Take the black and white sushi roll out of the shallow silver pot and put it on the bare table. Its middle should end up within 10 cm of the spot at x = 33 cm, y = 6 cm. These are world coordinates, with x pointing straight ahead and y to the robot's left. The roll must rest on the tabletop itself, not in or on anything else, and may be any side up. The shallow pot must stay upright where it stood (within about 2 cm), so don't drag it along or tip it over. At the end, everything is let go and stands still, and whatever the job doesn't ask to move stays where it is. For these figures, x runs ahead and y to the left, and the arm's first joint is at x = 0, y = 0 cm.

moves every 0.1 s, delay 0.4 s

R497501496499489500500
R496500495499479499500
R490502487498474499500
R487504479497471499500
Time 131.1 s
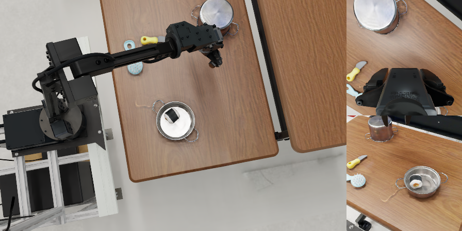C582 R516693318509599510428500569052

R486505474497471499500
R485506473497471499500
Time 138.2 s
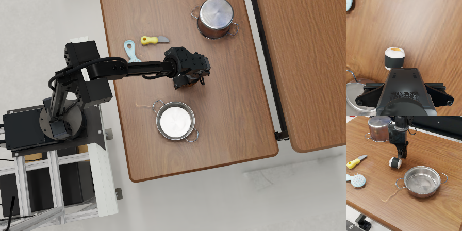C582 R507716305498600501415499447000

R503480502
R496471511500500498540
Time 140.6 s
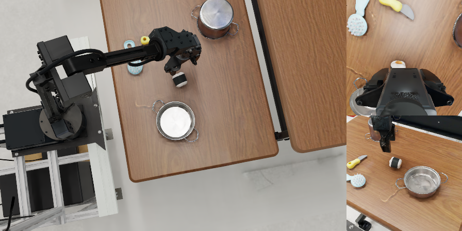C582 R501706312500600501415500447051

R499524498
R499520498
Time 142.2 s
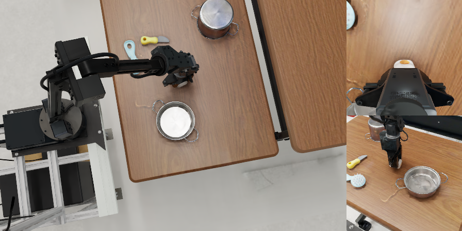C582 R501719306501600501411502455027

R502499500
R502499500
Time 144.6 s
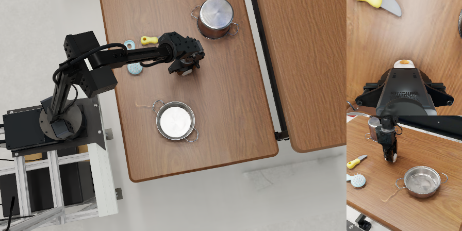C582 R504719315500600500410500456027

R502502503
R501503502
R501503502
R502504501
R501503502
R501503502
R502503502
R501503502500500500526
R501503502500500500526
R502503502500500499520
R501502501
R501502502
R502502502
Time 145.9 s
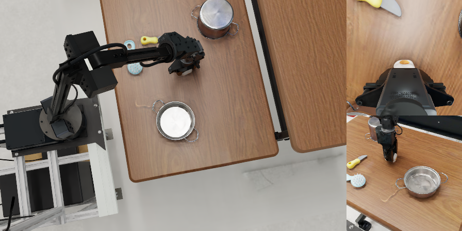C582 R504720315500600500410500456040

R501502502
R502489502
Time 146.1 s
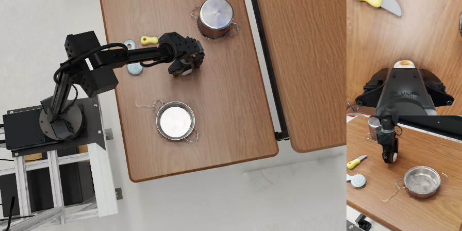C582 R504720315500600500410500457051

R502478502
R500462502
R500446503
R494456505502500497500
R488470507
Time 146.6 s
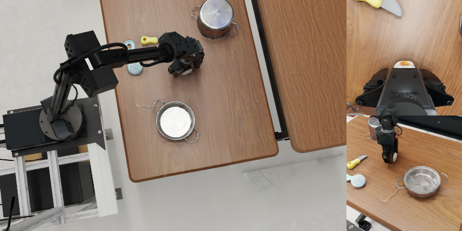C582 R504719315499600499410499457051

R491486505
R498495503
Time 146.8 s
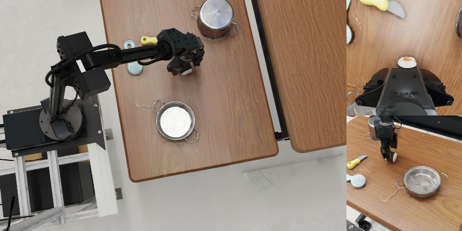C582 R503714314498600499410497457051

R498500501
hold
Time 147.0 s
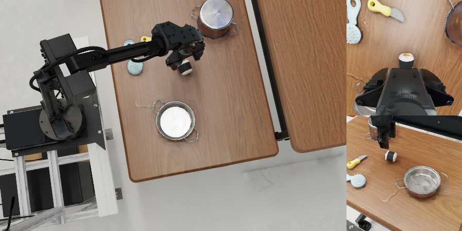C582 R502703316501600500410501457051

hold
hold
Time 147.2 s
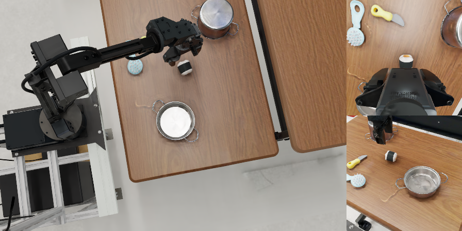C582 R502700317502600501410503457051

hold
hold
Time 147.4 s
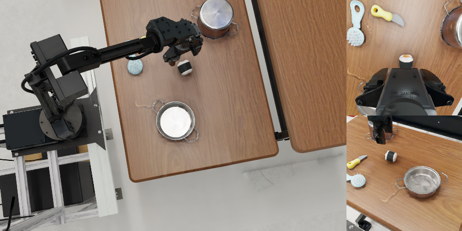C582 R502700317502600501410503457051

hold
hold
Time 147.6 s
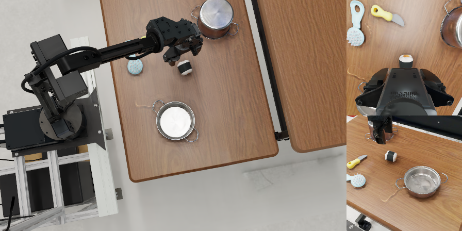C582 R502700317502600501410503457051

hold
hold
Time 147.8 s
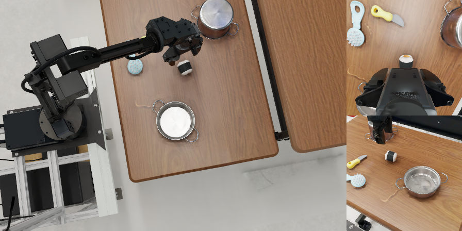C582 R502700317502600501410503457051

hold
hold
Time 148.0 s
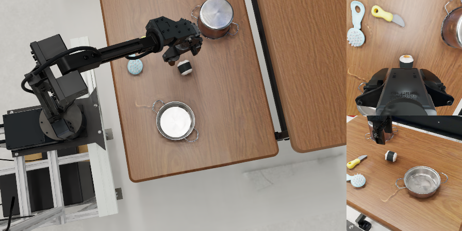C582 R501700317502600501410503456051

hold
hold
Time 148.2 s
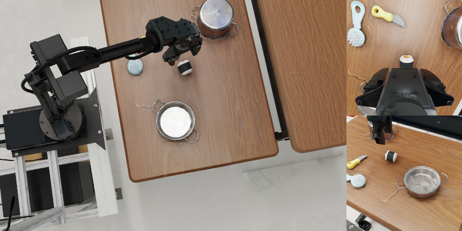C582 R501700317502600501410502456051

done
